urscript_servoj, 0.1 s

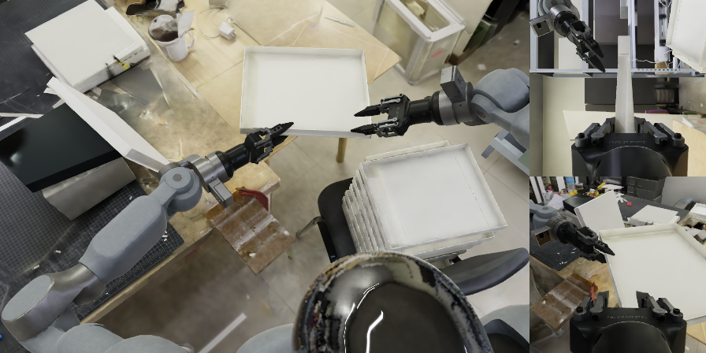R joints -123 -33 71 92 82 -6 -44, 542 -161 307, 28 77 -57, 94 -34 0, 42. L joints 32 -41 26 -95 36 -20 -7, 570 -13 257, 48 -87 0, 0 0 -100, 28. Camera -25 89 1115, 48 -3 -88, -7 -100 0
servoj([-2.1473, -0.5786, 1.2415, 1.6061, 1.4249, -0.0989, -0.7695]) # right
rq_move(150) # right
servoj([0.5603, -0.7127, 0.4497, -1.6546, 0.6269, -0.3488, -0.1205]) # left
rq_move(185) # left

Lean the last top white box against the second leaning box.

servoj([-2.1094, -0.4711, 1.2059, 1.6412, 1.4025, -0.1208, -0.7442]) # right
rq_move(148) # right
rq_move(255) # left
